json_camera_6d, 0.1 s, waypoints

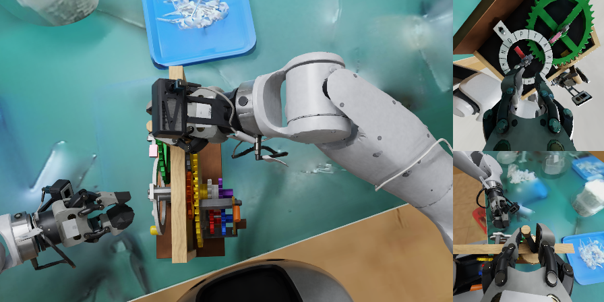R -105 -40 685, -89 10 44, -3 -98 17, 28. L -172 90 792, 90 -26 35, -7 -88 -46, 19. Camera 946, 0 -18 -98
{"right": {"position": [-0.105, -0.040, 0.685], "rotation": [-0.451, -0.141, -0.881, -0.029, -0.985, 0.173], "gripper": 0.028}, "left": {"position": [-0.172, 0.090, 0.792], "rotation": [-0.428, -0.392, 0.814, -0.073, -0.883, -0.464], "gripper": 0.019}}

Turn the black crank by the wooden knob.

{"right": {"position": [-0.093, -0.040, 0.664], "rotation": [-0.446, -0.145, -0.884, -0.036, -0.983, 0.179], "gripper": 0.029}, "left": {"position": [-0.172, 0.090, 0.791], "rotation": [-0.429, -0.394, 0.813, -0.074, -0.881, -0.466], "gripper": 0.019}}
